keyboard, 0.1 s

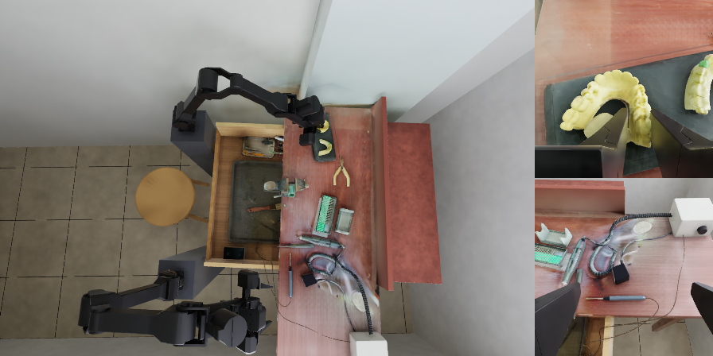R 0 759 -210, 76 65 -2, -2 -1 -100, 86. L 206 1005 392, 69 72 -8, -12 0 -99, 12. Camera 1041, 0 98 18, 100 0 0

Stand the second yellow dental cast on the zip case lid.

L> f2 x12
